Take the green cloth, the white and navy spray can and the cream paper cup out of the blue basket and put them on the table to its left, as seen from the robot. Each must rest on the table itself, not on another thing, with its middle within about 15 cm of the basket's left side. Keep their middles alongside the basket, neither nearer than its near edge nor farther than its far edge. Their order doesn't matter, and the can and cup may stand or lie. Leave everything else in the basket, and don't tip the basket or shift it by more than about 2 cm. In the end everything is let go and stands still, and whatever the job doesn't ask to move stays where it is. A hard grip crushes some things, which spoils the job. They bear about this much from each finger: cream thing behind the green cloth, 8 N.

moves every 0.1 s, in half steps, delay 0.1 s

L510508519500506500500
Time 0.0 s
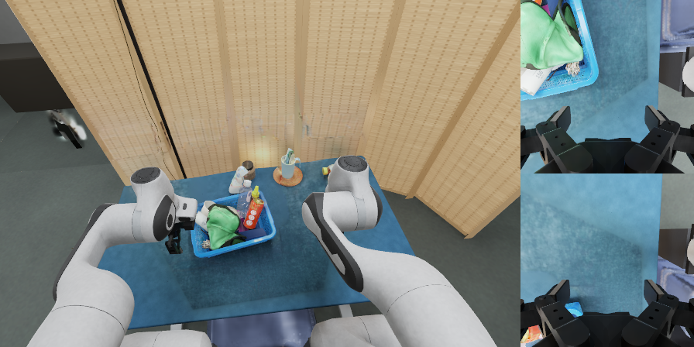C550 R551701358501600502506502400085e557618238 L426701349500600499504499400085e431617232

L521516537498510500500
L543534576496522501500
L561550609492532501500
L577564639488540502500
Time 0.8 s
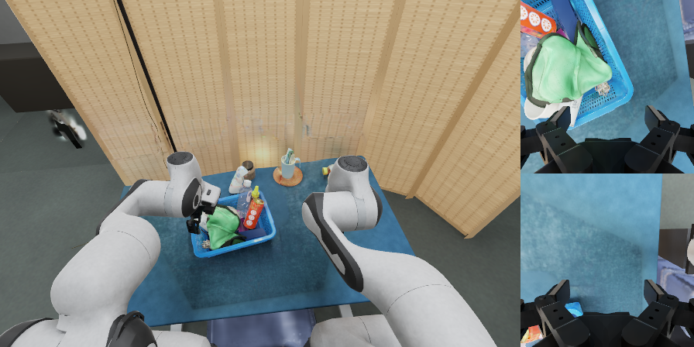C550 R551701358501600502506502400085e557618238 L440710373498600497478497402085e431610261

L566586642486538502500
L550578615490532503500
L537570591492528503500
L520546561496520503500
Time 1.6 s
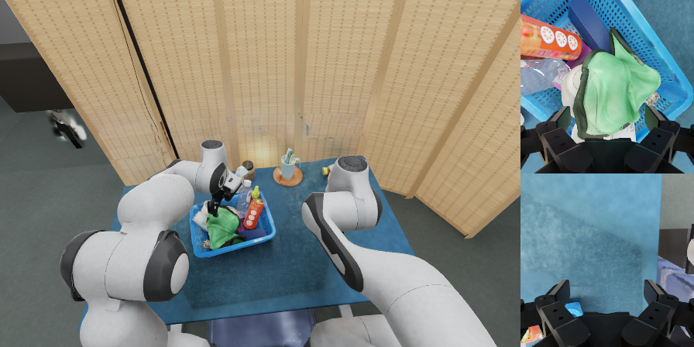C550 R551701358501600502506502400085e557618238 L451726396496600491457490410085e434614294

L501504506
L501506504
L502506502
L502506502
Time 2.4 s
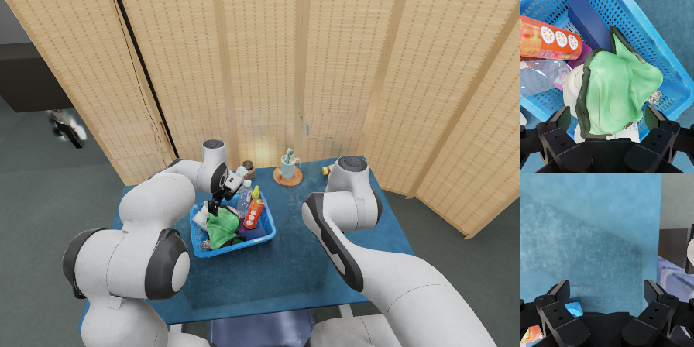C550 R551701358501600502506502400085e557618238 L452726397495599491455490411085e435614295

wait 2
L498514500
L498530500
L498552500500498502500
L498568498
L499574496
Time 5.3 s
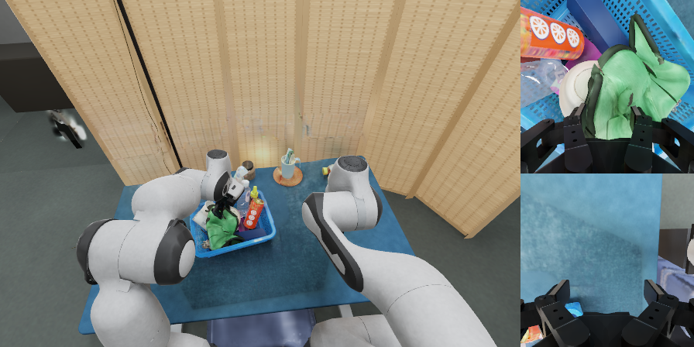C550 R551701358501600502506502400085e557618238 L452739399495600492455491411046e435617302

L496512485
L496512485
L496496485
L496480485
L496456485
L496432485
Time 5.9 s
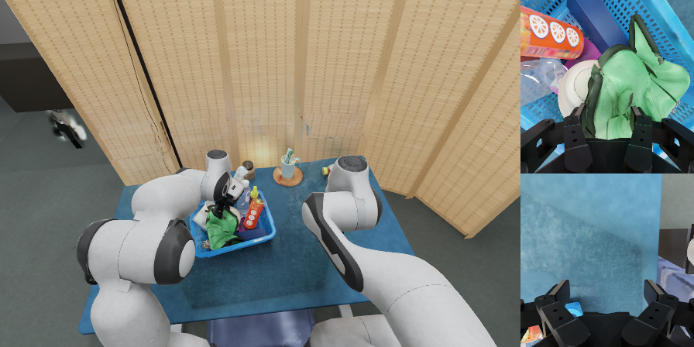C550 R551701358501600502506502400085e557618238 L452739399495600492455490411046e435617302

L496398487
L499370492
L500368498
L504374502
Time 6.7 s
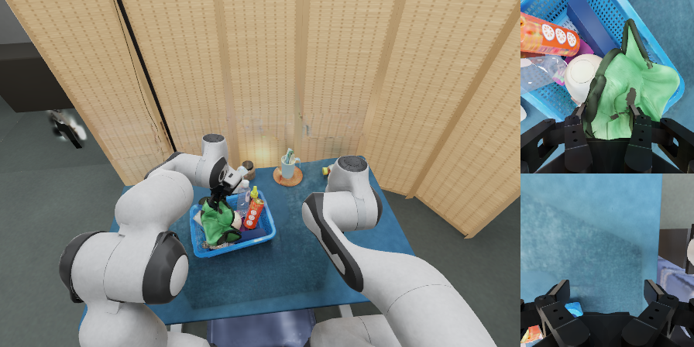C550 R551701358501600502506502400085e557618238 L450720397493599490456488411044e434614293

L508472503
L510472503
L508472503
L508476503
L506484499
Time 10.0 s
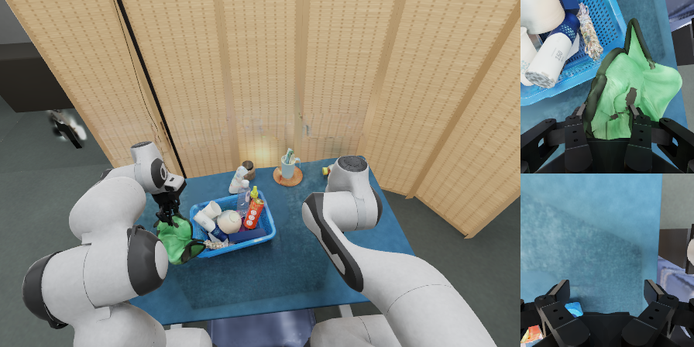C550 R551701358501600502506502400085e557618238 L404722379513595472487474404043e424613291

L414606463479474489490
L442628480485486494490
L472640498492494497490
L491648511
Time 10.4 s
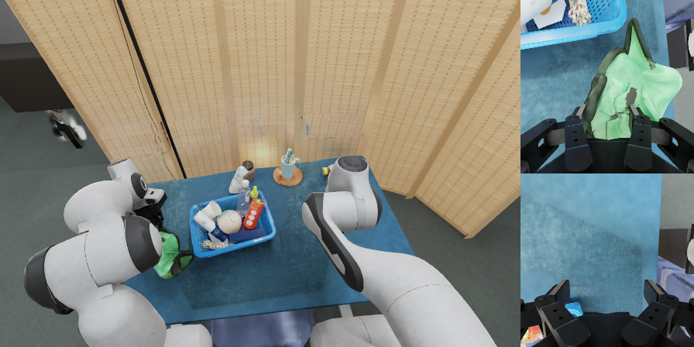C550 R551701358501600502506502400085e557618238 L390737371523591465498465406043e419617299

L498632512
L499614508
L499588508
L499570510
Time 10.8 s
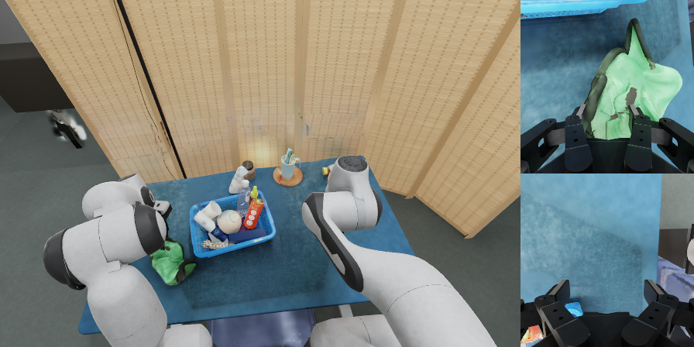C550 R551701358501600502506502400085e557618238 L390757371524590464498463407043e416623310

L497546510
L497532510
L497518510502500502535
L497510510502500502535
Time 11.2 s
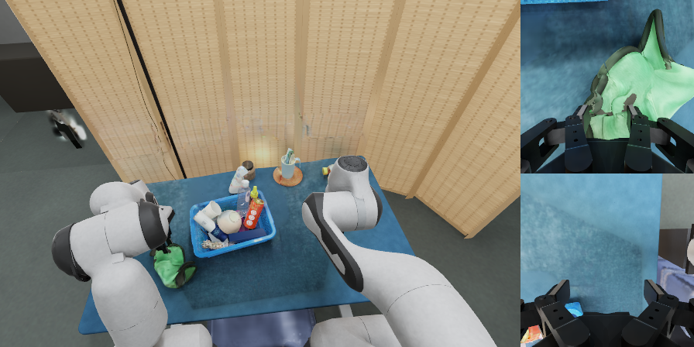C550 R551701358501600502506502400085e557618238 L390764371523590464498463407038e415626315

L496506512502500502538
L496504512504500502529
L496504512504500502521
L497504510502500502511
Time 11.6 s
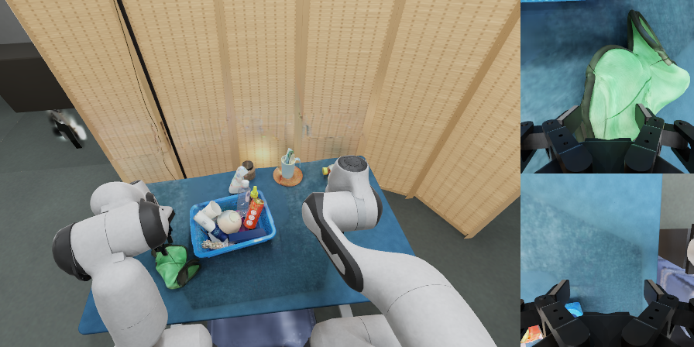C550 R551701358501600502506502400085e557618238 L390764371523590464498464407068e415626315

L499504506
L499504504
L499502504
hold
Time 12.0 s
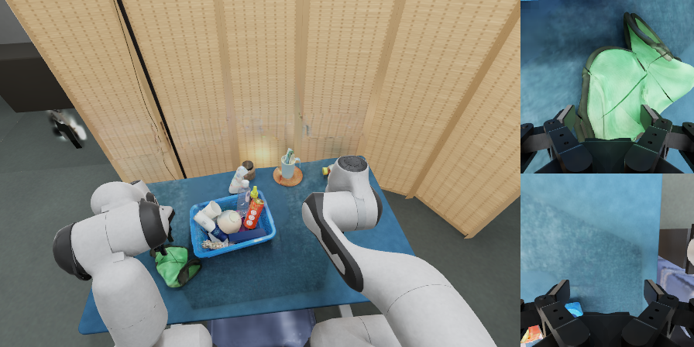C550 R551701358501600502506502400085e557618238 L389765372523591465498464407075e415627315

hold
hold
hold
hold
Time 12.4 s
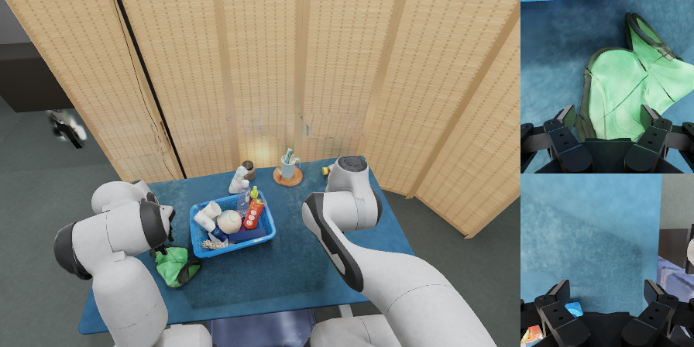C550 R551701358501600502506502400085e557618238 L390765373522591465498464407075e415627316

hold
hold
hold
hold
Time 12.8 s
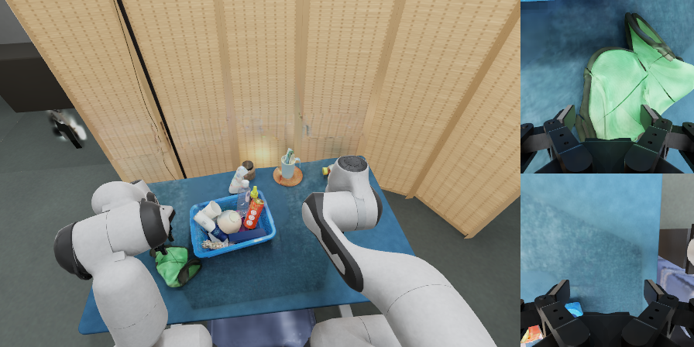C550 R551701358501600502506502400085e557618238 L390765373522591465498464407075e416627316

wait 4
L506478499506506503500
L510458501511512507500
L518412504522524515500
L524372501534534520500
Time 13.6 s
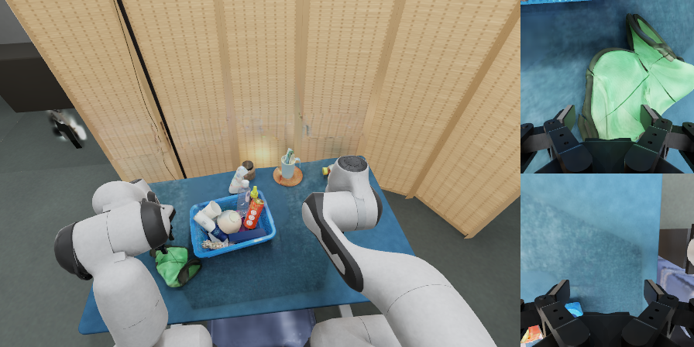C550 R551701358501600502506502400085e557618238 L390763374521592466497466406075e417625313

L552348501543544528500
L577338498548548530500
L615366501550550531500
L641400504548548530500
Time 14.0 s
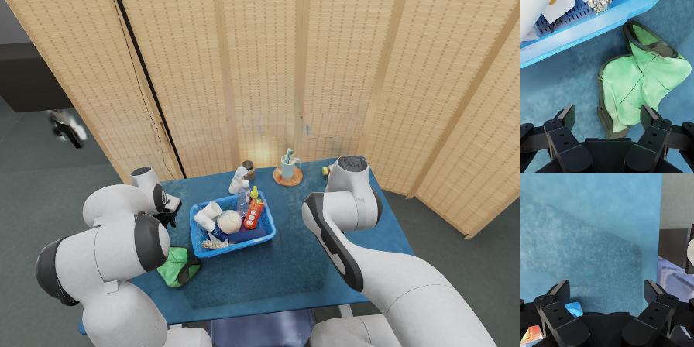C550 R551701358501600502506502400085e557618238 L396745380504598482481483403075e423616298

L649446505546546530492
L644478507545546530492
L634504509543542528488
L627514512541540527494
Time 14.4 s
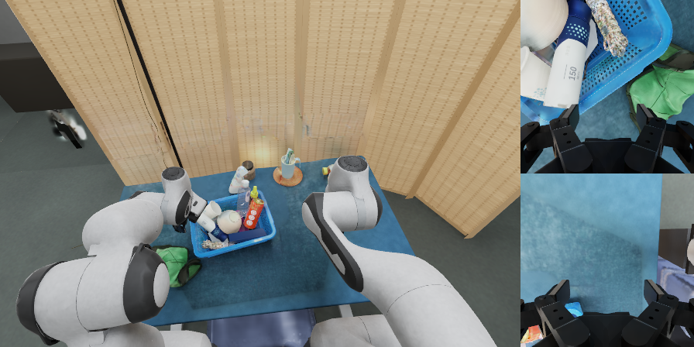C550 R551701358501600502506502400085e557618238 L419735385488599507460501408066e429611282

L605514512533534522492
L588510509528528518500
L552506507519518511500
L524504503511510506500
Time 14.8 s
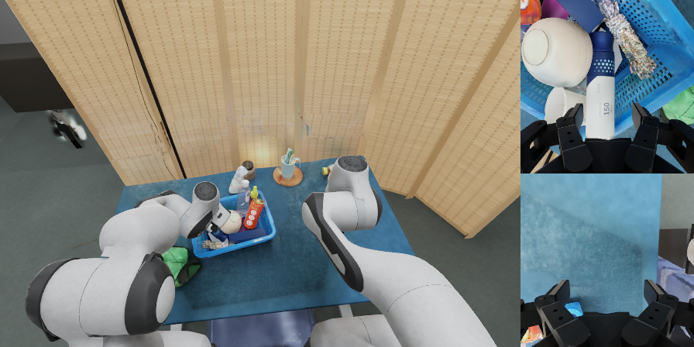C550 R551701358501600502506502400085e557618238 L436737388479595525445510417057e432610281

L504504499506506503500
L499502496504504502500
L497502496504504502500
L497502496
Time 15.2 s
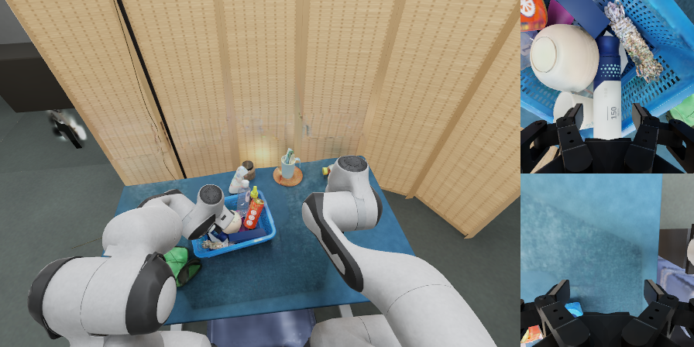C550 R551701358501600502506502400085e557618238 L438737388479594528443511419057e432610281

L499502496
L499502496
hold
hold
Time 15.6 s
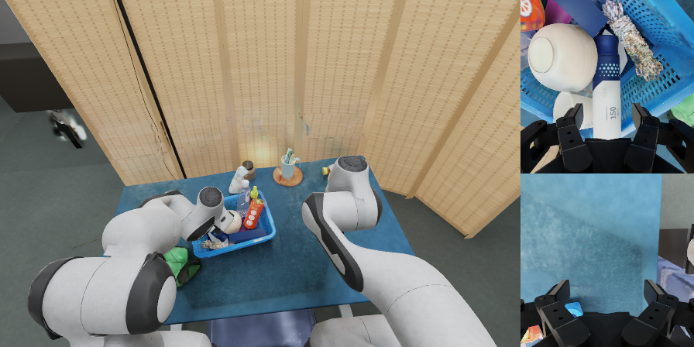C550 R551701358501600502506502400085e557618238 L437738388479593529442512419057e432610281

hold
hold
hold
L495516505504502499500
L491536511506504497500
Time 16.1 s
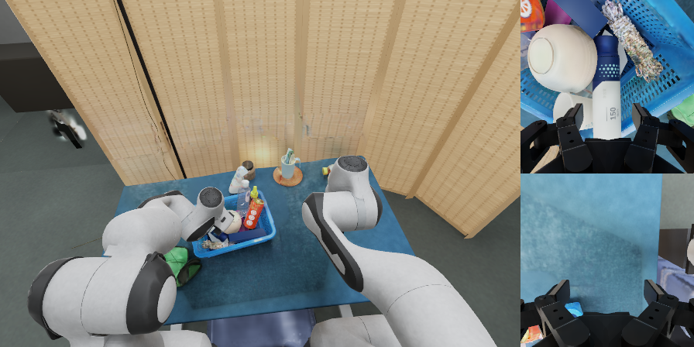C550 R551701358501600502506502400085e557618238 L437738388479593530442512420057e432611281

L488558515507504495500
L486576518505502493500
L487580523501500494500
L486578528
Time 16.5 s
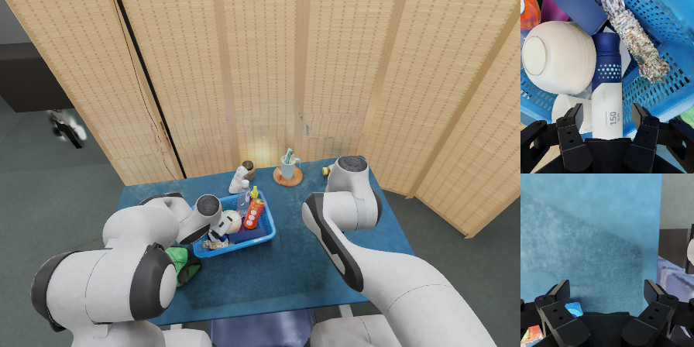C550 R551701358501600502506502400085e557618238 L436744389481592534440517422057e431612286

L487570537
L486564543
L489554541
L489544537
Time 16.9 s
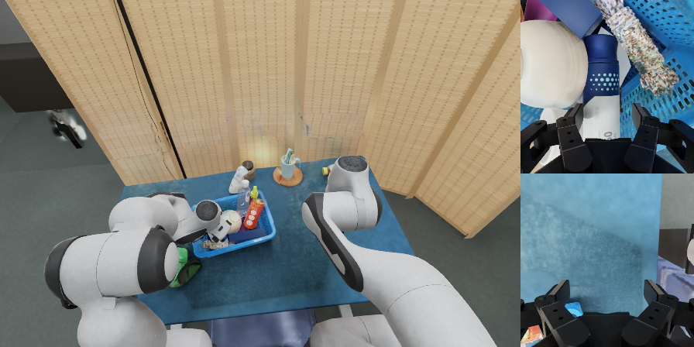C550 R551701358501600502506502400085e557618238 L435753390482592534440517422057e429614295

L490530529
L493520523
L493510519500500502460
L496506518500500502460
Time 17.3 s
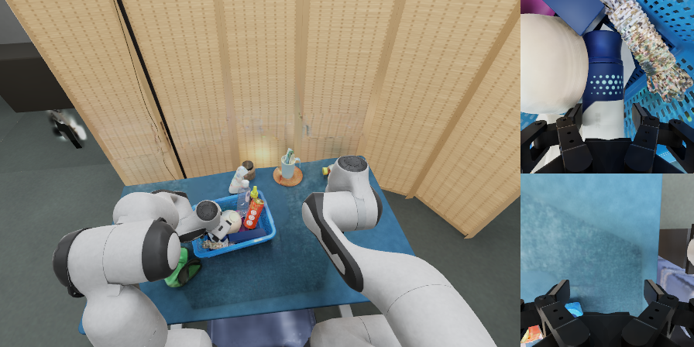C550 R551701358501600502506502400085e557618238 L434756392482593534441517421055e428616300

L494506515500500502460
L489510509499500504460
L489510509499500504460
L489510509498500504460
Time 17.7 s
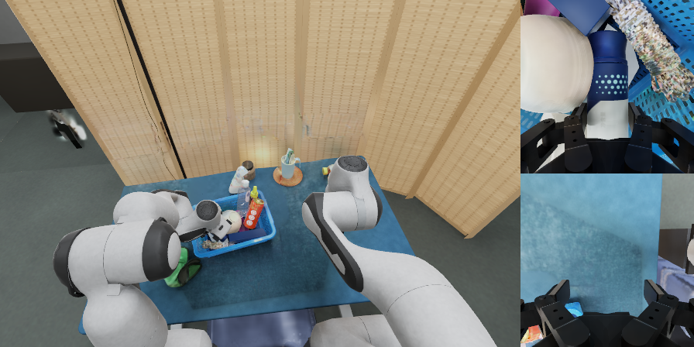C550 R551701358501600502506502400085e557618238 L435756393483592535440518422045e428616300

L489508509
L489508509
L489508509
L489508509
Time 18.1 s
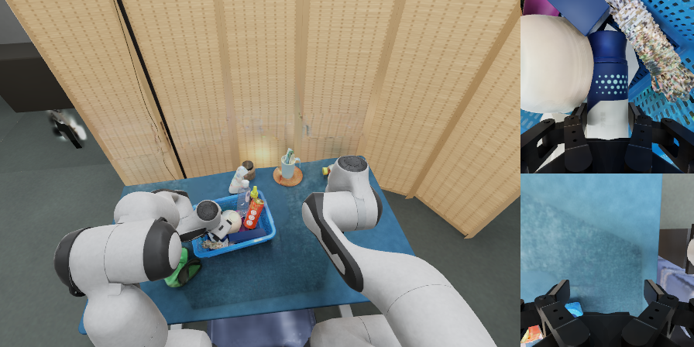C550 R551701358501600502506502400085e557618238 L435756393483592535440518422045e429616301

L489508509
L489508509
L489508509
L489508509
L489508509
L483496504
L480484497
L473470492
L468458486
L464446481
L465436473500498502490
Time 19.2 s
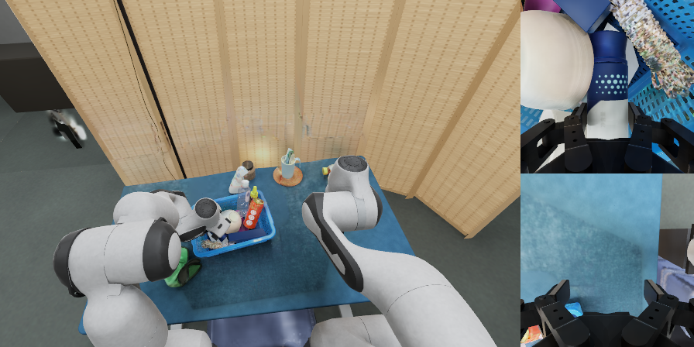C550 R551701358501600502506502400085e557618238 L433755394483593534440518422045e428616300

L472420470496494498490
L482424469495494495490
L488408468491492491490
L488392468486488484490
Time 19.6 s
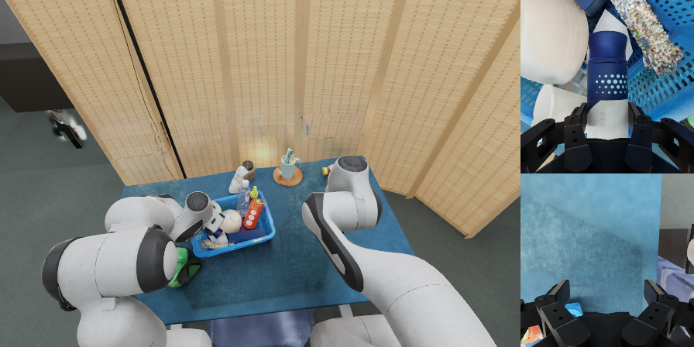C550 R551701358501600502506502400085e557618238 L428748394484594531444517419045e429614293

L486376468482486480490
L459386471479484473490
L434402479478482469490
L401442489476480465490
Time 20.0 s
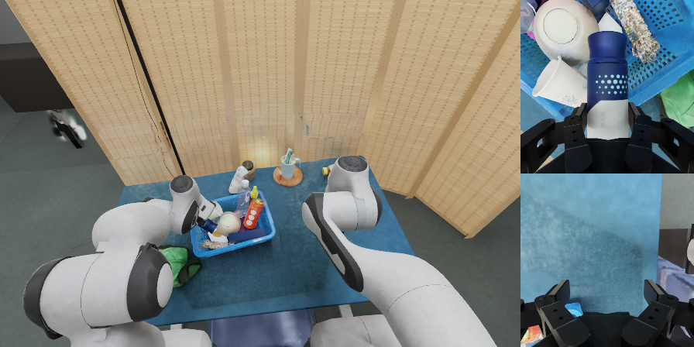C550 R551701358501600502506502400085e557618238 L423735391492598520455514412045e429611283

L379476498475478462490
L370502505475478462490
L367516515473478462490
L378534523473478460490
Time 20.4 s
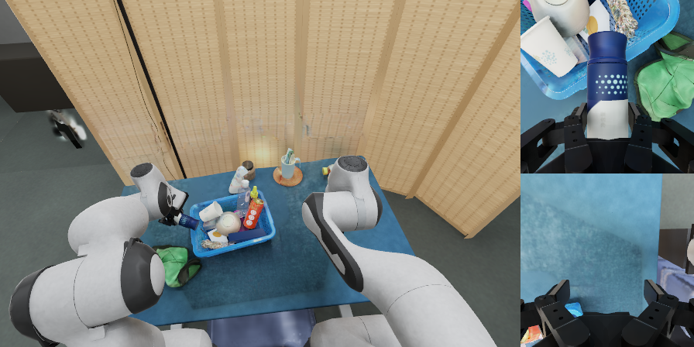C550 R551701358501600502506502400085e557618238 L402731389506600507471509405045e425612285

L389546530473478458490
L419576532482486467490
L445598533491494477490
L482620530496502483490
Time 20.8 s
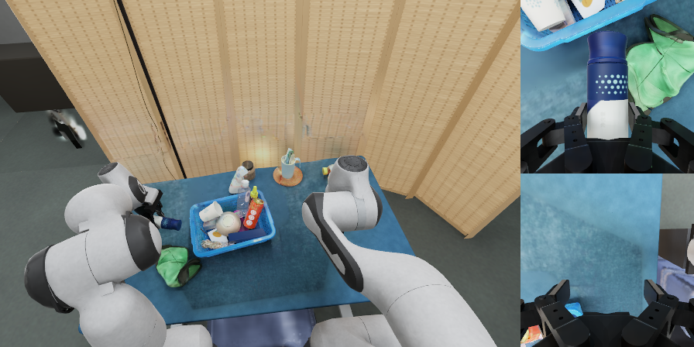C550 R551701358501600502506502400085e557618238 L383740389521598496485500401045e418617300

L507626525500504488490
L515614526505504493490
L517596526507504493490
L515572526509504493490
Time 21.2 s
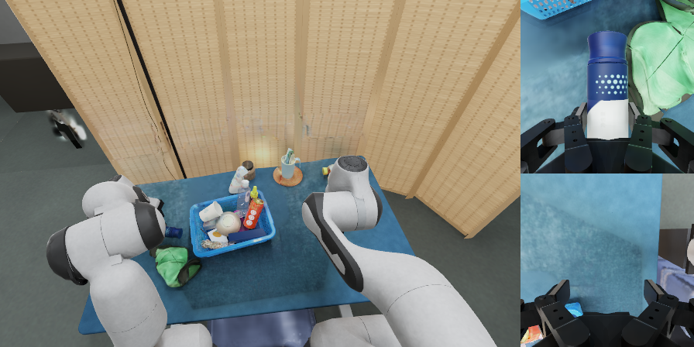C550 R551701358501600502506502400085e557618238 L380760389524597492485495401045e414626314

L513552526511502493490
L511530526511502493490
L511516524511502493490
L513510522511502493490
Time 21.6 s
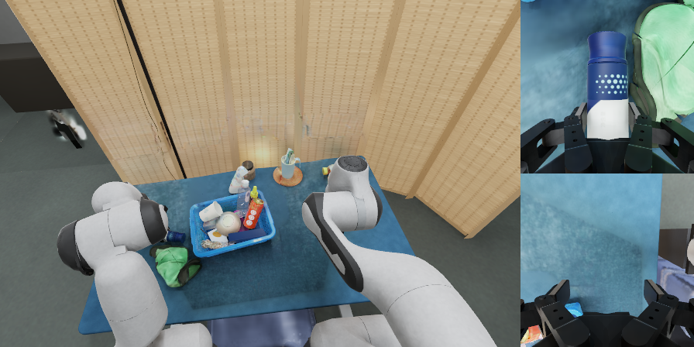C550 R551701358501600502506502400085e557618238 L380769390524597492484495401045e413631319

L514512520509502493490
L514512520509502495515
L514514520509502495515
L514514520509502495515
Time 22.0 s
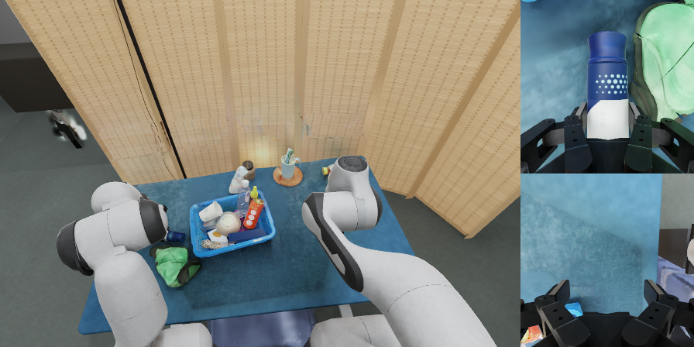C550 R551701358501600502506502400085e557618238 L380770390524597492484496401048e412631320

L516510520509502493509
L516502518509502493500
L516496520509502493500
L512492516507500495500
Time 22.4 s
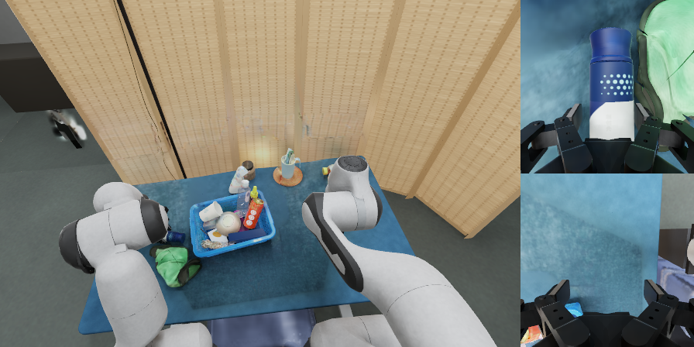C550 R551701358501600502506502400085e557618238 L381772391525597493484497401060e412632321

L507494509504500497500
L505494505
L504496501
L502496498
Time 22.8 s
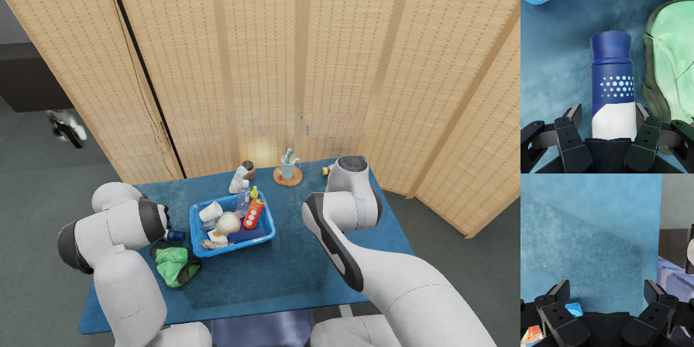C550 R551701358501600502506502400085e557618238 L381772393527596495483500401060e411632321

L502496498
L502496498
L502496498
L502496498
L502496498
L502496496
L501498496
L501498496
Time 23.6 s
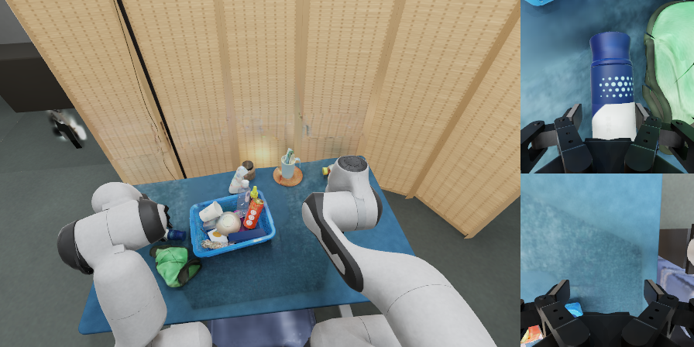C550 R551701358501600502506502400085e557618238 L382771393527596496483500401060e411632320

L501500494
L501500494
L497482496
L490462497
L488432498500494502500
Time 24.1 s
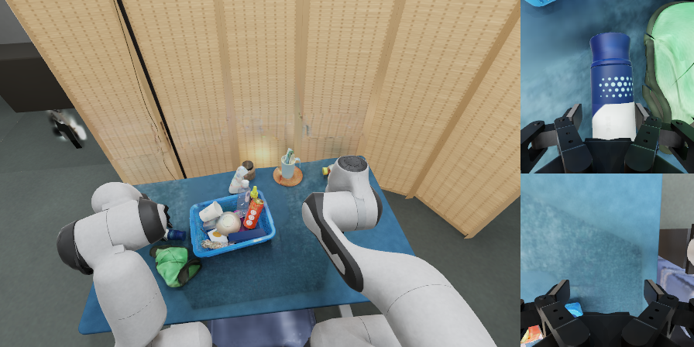C550 R551701358501600502506502400085e557618238 L382771393527596496483500401060e411631320

L488408498499488504500
L505392495497466510500
L521388491496446516500
L540390489495434520500
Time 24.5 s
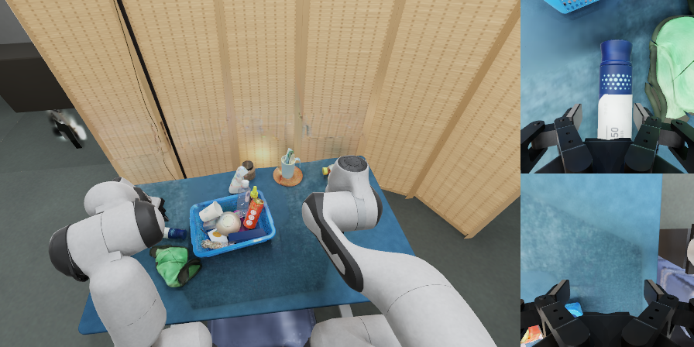C550 R551701358501600502506502400085e557618238 L380759396525597501494503400060e414626314

L550394490497426522500
L551400493499424524500
L549406492501422524500
L553420497501420524500
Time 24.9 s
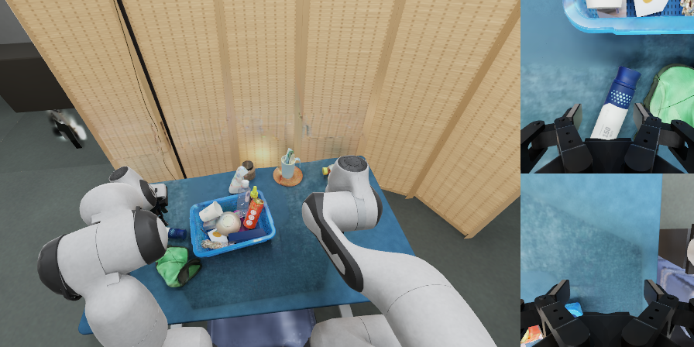C550 R551701358501600502506502400085e557618238 L388743398514599508529504404060e421618302

L556432501503420525500
L565452508503420525500
L573470513503420525500
L580488520503420525495
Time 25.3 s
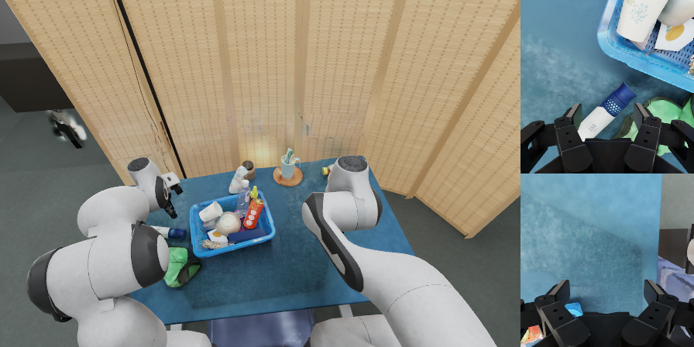C550 R551701358501600502506502400085e557618238 L398732399498599511563509423060e425614293

L585502527505418527495
L591510532505418527494
L592512536503418527500
L589514542501418526500
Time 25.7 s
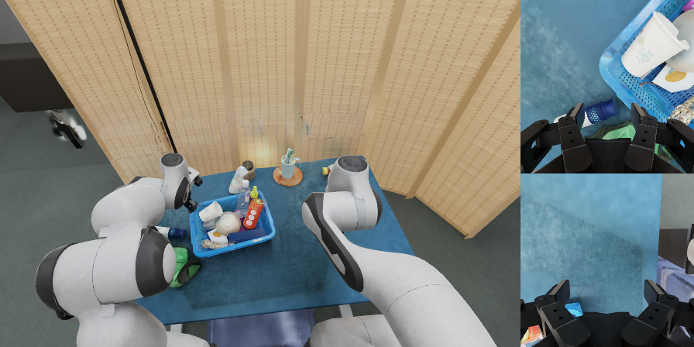C550 R551701358501600502506502400085e557618238 L413731402484598510587519454053e429613292

L584514549498418528500
L582516555498418530495
L581516559500418532495
L569516557500426530495
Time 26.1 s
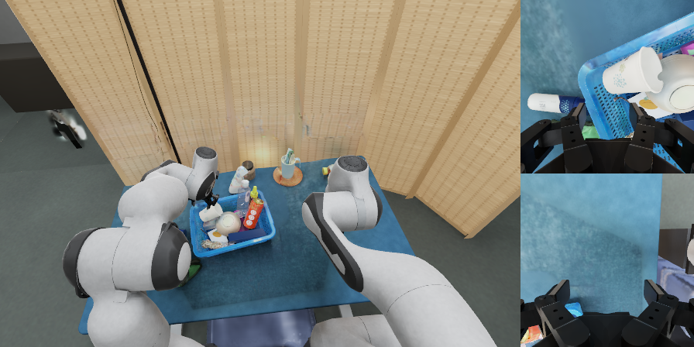C550 R551701358501600502506502400085e557618238 L429732405473596501596527492049e435616299

L558514554500436530500
L529512544499456524500
L506508535498474518500
L491506525498484512500
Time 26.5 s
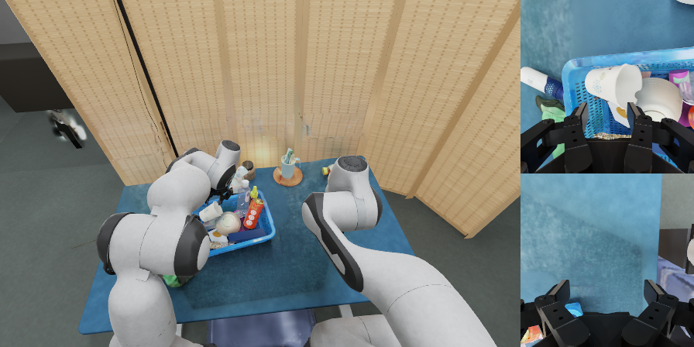C550 R551701358501600502506502400085e557618238 L440733410465594493592535518046e441621308

L484502518499490510500
L484500514499492510500
L484500512497494510500
L488500513499496508500
